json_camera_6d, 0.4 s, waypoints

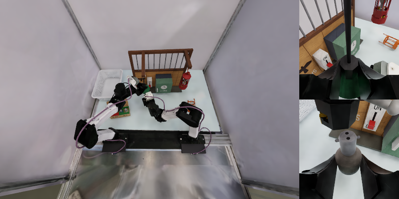R -23 -18 961, -32 -76 57, 94 -34 8, 40. L -35 -101 824, 81 -51 27, 58 72 -38, 28. Camera 961, -2 -50 -86
{"right": {"position": [-0.023, -0.018, 0.961], "rotation": [-0.135, -0.554, -0.822, 0.938, -0.340, 0.075], "gripper": 0.040}, "left": {"position": [-0.035, -0.101, 0.824], "rotation": [0.000, -0.470, -0.883, 0.584, 0.717, -0.382], "gripper": 0.028}}

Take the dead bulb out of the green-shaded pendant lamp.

{"right": {"position": [-0.033, -0.032, 0.941], "rotation": [-0.039, -0.512, -0.858, 0.945, -0.298, 0.135], "gripper": 0.000}, "left": {"position": [-0.032, -0.098, 0.823], "rotation": [-0.025, -0.502, -0.864, 0.566, 0.705, -0.427], "gripper": 0.000}}
